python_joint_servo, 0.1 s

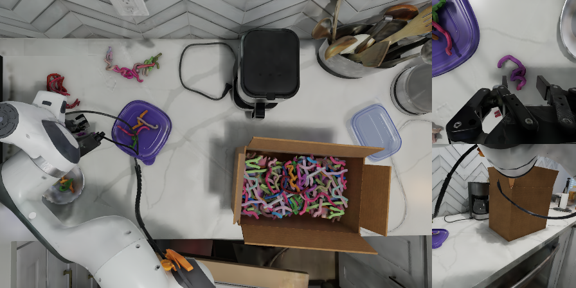R joints 37 48 14 -56 -10 105 8, 541 550 52, 0 0 -100, -66 75 0, 49. Camera 542 154 967, 3 -2 -100, 15 -99 3
arm.servo_j([0.646, 0.837, 0.252, -0.983, -0.183, 1.828, 0.138])
arm.gripper.move(0.049)

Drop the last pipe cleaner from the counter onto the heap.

arm.servo_j([0.657, 0.873, 0.239, -0.973, -0.189, 1.856, 0.175])
